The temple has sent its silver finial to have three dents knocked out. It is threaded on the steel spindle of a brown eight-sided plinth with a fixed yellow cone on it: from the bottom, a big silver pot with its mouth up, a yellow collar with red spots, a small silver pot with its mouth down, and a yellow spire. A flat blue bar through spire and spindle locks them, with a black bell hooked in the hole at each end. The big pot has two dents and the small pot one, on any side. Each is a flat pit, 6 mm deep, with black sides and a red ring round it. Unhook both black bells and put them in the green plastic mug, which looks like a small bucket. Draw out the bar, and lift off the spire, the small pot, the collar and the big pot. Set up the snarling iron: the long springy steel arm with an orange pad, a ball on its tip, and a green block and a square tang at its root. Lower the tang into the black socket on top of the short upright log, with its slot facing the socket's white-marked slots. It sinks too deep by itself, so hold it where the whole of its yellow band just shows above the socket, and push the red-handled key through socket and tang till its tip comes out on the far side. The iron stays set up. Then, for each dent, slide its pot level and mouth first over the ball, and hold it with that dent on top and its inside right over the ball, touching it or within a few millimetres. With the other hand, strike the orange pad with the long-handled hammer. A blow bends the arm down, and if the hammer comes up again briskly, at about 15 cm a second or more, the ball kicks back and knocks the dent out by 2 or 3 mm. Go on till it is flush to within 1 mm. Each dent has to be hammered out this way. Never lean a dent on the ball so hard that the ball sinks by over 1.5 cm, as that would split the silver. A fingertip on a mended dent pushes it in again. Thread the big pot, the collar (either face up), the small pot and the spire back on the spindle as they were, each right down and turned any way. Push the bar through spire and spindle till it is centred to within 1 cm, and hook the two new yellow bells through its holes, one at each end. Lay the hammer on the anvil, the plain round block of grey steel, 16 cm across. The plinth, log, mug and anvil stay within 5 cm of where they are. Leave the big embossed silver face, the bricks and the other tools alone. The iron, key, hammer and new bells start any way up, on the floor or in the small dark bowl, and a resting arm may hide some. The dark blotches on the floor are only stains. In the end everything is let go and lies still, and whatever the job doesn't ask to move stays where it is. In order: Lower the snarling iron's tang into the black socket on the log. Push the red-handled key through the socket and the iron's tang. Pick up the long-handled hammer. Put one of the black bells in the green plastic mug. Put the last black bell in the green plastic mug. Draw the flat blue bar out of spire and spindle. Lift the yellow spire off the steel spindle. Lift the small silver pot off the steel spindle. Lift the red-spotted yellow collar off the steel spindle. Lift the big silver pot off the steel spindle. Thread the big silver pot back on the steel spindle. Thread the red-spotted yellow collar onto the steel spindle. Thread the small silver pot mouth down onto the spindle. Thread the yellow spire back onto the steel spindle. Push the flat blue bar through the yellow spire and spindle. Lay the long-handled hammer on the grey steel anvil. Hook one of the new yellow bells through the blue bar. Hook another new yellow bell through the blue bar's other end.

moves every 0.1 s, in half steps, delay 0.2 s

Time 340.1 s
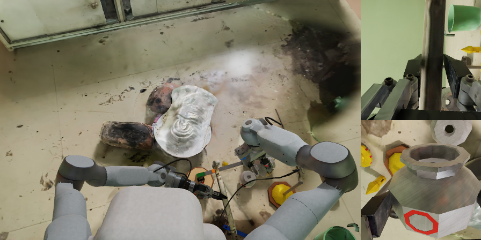C563 R600821347534593485455530584090e610689306 L550797315595498467501600499026e412741322

R504548375496470502490
R508556378496470502490
R507570384496470500490
R509580388496472500490e513542472
R508586398496472500490e504552481
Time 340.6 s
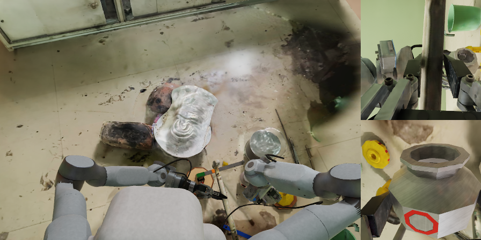C563 R604833319537593495433530568090e618690294 L550797315595498467501600499026e412741322

R511590402496474500490
R508580431498480500490
R510566450498488498490
R506554479500494498490
R505548489
